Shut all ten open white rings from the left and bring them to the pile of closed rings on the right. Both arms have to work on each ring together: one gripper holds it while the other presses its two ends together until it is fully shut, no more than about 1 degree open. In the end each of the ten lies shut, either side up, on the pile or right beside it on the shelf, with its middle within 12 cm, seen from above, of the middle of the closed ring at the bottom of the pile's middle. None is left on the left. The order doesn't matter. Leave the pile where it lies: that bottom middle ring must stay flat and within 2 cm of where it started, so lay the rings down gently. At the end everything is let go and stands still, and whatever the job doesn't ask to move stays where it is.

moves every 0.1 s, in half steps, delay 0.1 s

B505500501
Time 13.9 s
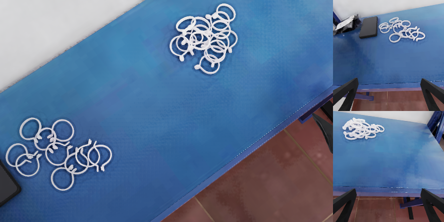C575 R579706313455552573581488558099e654683222 L471703238443551564580517558099e534683138

B510500501
B515500501
B519500500
B521500500
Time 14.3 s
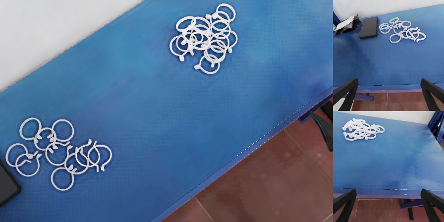C575 R577706316455552573580488558099e652683224 L469703240443551564580517558099e533683140

B521500500
B521500500
B521500500
B521500500
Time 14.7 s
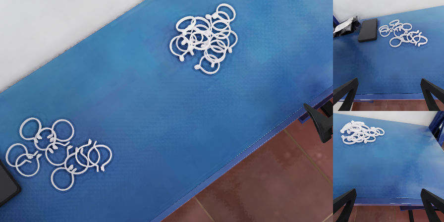C575 R574706320455552573580488558099e649683228 L467703244443551564580517558099e530683144

B521500500
B521500500
B521500500
B521500500
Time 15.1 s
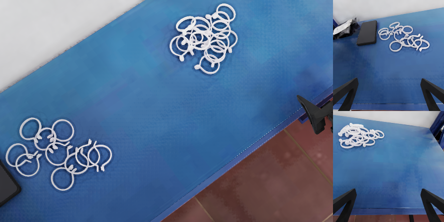C575 R571706323455552573580488558099e647683232 L464703248443551564580517558099e527683148

B521500500
B521500500
B520500500
B520500500
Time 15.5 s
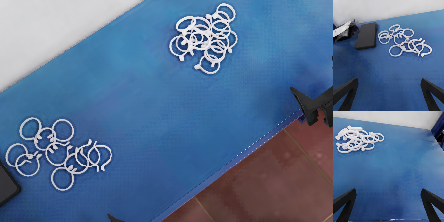C575 R568706328455552573580488558099e644683236 L461703252443551564580517558099e524683152

B520500500
B521500500
B521500500
B521500500
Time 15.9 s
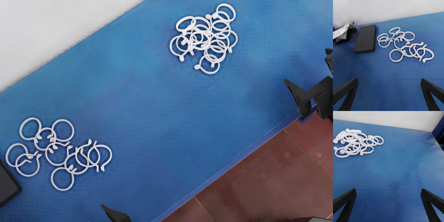C575 R566706332455552573580488558099e641683240 L458703256443551564580517558099e522683156

B521500500
B521500500
B521500500
B521500500
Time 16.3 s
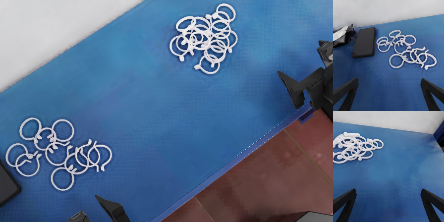C575 R562706336455552573580488558099e638683245 L455703261443551564580517558099e518683161

B521500500
B521500500
B521500500
B521500500
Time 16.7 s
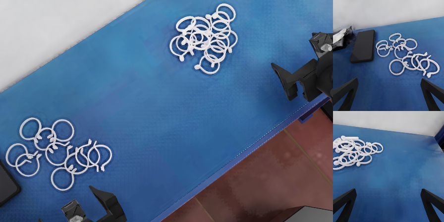C575 R559706340455552573580488558099e635683249 L452703265443551564580517558099e515683165

B521500500
B521500500
B521500500
B521500500
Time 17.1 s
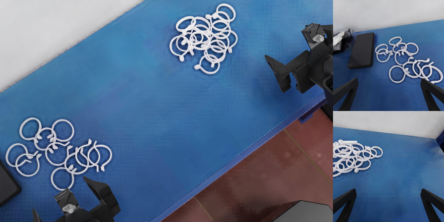C575 R557706344455552573580488558099e632683253 L449703268443551564580517558099e513683168

B521500500
B521500500
B521500500
B521500500
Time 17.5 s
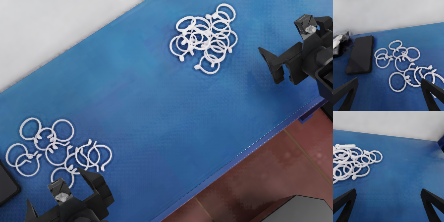C575 R554706349455552573580488558099e629683257 L446703273443551564580517558099e510683173

B521500500
B521500500
B521500500
B521500500
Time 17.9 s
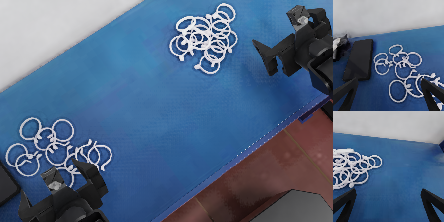C575 R551706352455552573580488558099e626683261 L444703277443551564580517558099e507683177

B521500500
B521500500
B521500500
B521500500
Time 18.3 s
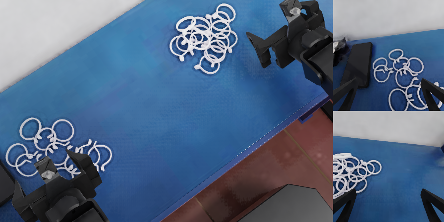C575 R548706357455552573580488558099e623683265 L441703281443551564580517558099e504683181

B520500500
B520500500
B520500500
B521500500
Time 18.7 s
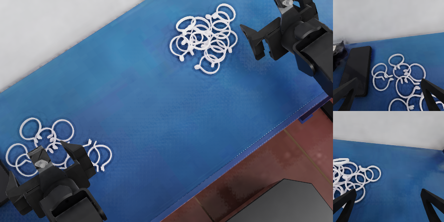C575 R545706361455552573580488558099e620683270 L438703285443551564580517558099e501683186

B521500500
B521500500
B521500500
B521500500
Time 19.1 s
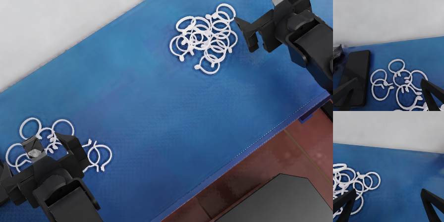C575 R542706365455552573580488558099e618683273 L435703289443551564580517558099e498683189

B521500500
B521500500
B521500500
B521500500
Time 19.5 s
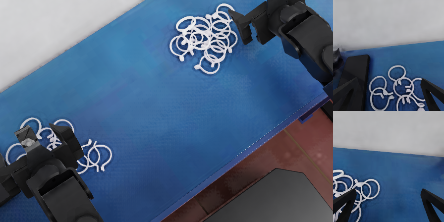C575 R539706369455552573580488558099e615683277 L432703293443551564580517558099e496683193

B516500500
B511500500
B506500500
hold
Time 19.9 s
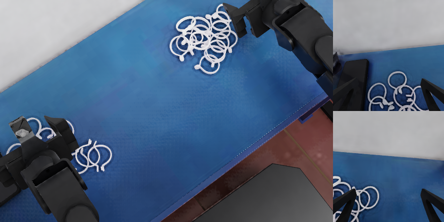C575 R537706372455552573580488558099e613683280 L430703296443551564580517558099e493683196

hold
hold
hold
R502494484498488499460 L514494488493504493460
R500488468495476497460 L526486474486508485460
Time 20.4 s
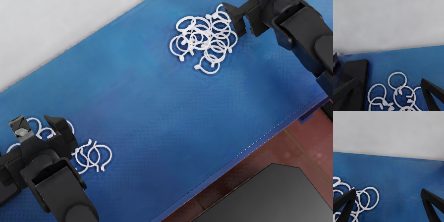C575 R536705371452552571578489561086e615683281 L431705296445555563581516557086e493683195

R514484459496470495460 L535472461486512485460
R519490449496466495476 L538476446482514485460
R514496439495464494492 L541484438481512482466
R509498438495462494500 L539482442481512482482
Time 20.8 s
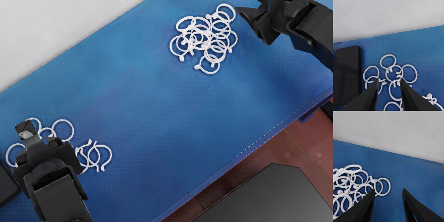C575 R537703360438556555562492578041e624681282 L441702288461571559588509547018e492682190

R510496441495462494500 L540486443480514483500
R513498443496462492500 L538488443480514483500
R513500440495462494500 L536490445483512483500
R513504440495464494500 L532490451485510487500
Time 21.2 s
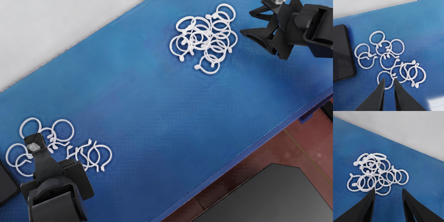C575 R537701348427560533538495592041e633677285 L451701278479584550593501537014e491681184

R510506465497478493500 L517494468490506493500
R509506470497482493500 L502496487
R505504462495478497500 L496498492e482490485
R510504465496478495500 L495498494e477488484
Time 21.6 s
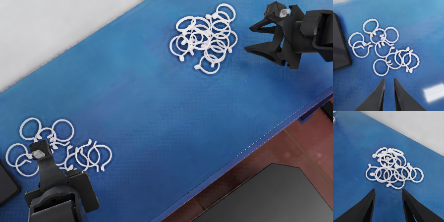C575 R538701340424562518521497598041e638674288 L452700274483587547594499535014e490679181

R511506478498484496500 L496500492
R508504481498488496500 L506500499
R505506482498488496500 L506500499
R506504485500488497500 L504502498
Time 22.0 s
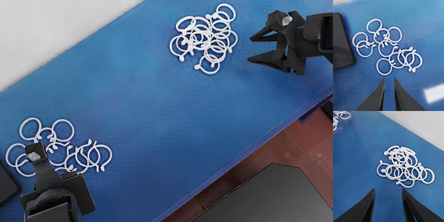C575 R539702335423563510512499599041e640672290 L452700274483587547594500535014e487678179

R506504485500490497500 L503502500e481490489
R506504487498490496500 Le476488488
R504504483497488498500 L496500495
R506504495500492497500
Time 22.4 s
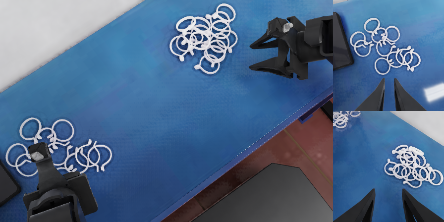C575 R539702332423564504506500600041e641671291 L452700273483587547594500534014e486677178

R505502503
R504502505
R505504503
R505504503
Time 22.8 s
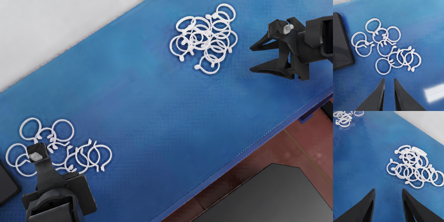C575 R539702332423564504505500600041e642670291 L452700274483587547594500535014e485677178

R505504503
R502504504
R500504503
R502504501
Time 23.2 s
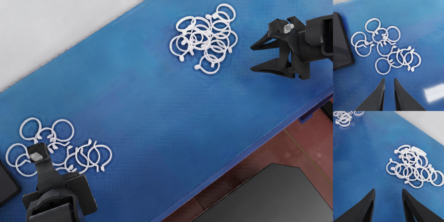C575 R539702332423564504505500600041e642670292 L452700273483587547594500534014e485677178

R503504500
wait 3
L492504501501488498500
L485508504501476496500
L481510506500468493500
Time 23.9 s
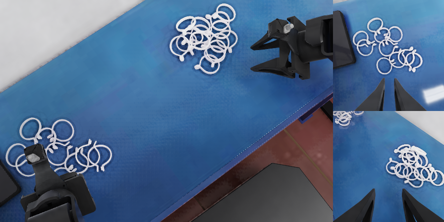C575 R539702332424564504505500600041e642670292 L450700273479587545591500541015e486678179

L485514514502464490500
L475514514502462490500e517518542
L472514515502462490500e510514544
L472516512500464490500
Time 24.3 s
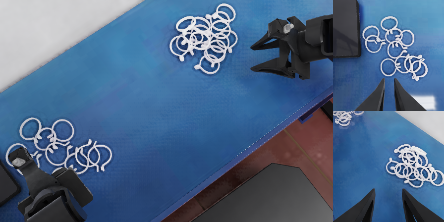C575 R539702332424564504505500600041e642670292 L445702273472588539575495565015e491681186

L483520517502464487500
L480520518502462487500
L474518513501462488500
L475518514502462490500
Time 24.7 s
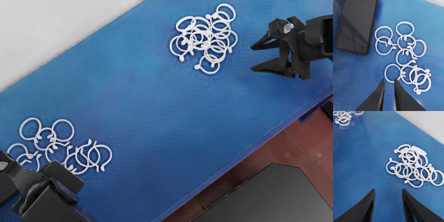C575 R539702332424564504505500600041e642670292 L442704274469589533559491580015e494683193

L478520514501462488500
L480522515502462487500e507504559
L478522517502462487500e502502560
L480522515501462488500
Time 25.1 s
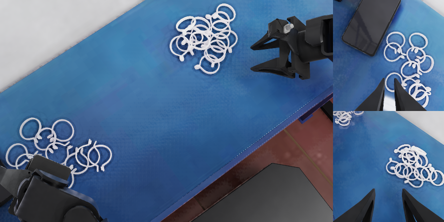C575 R539702332424564504505500600041e642670292 L437706274465590525535487593015e496684202

L485524518502462487500
L486528520502468487500
L483530517501470488500
L486534512499482492500
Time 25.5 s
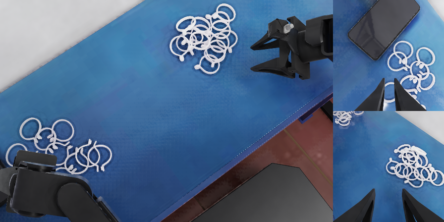C575 R539702332424564504505500600041e642670292 L432709275465592518510485598015e497684210

L496536517500496493500
L501534513499500494500
L500528510e490498508
L502520514e488496506
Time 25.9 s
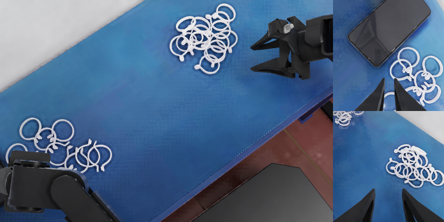C575 R539702332424564504505500600041e642670292 L431714276466592518507484598015e496683213

L498516510
L490514508
L490518508
L491514509
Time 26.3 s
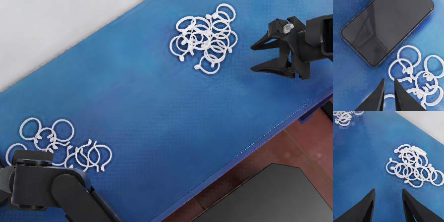C575 R539702332424564504505500600041e642670292 L431717277466592517508484598015e496683213

L495510507
L495504507
L495504507
L495504507
L495504507
